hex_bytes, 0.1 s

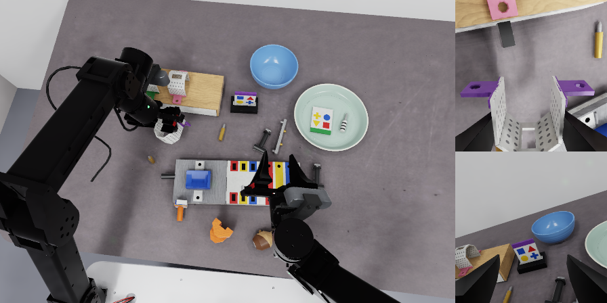R 107 592 176, -3 10 99, 93 36 0, 61. L -153 683 286, 29 96 0, 91 -28 -31, 52. Camera 763, 0 95 31, 100 0 0

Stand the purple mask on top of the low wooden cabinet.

7C875384C7F38208235AE8178377FA7B580D774E29
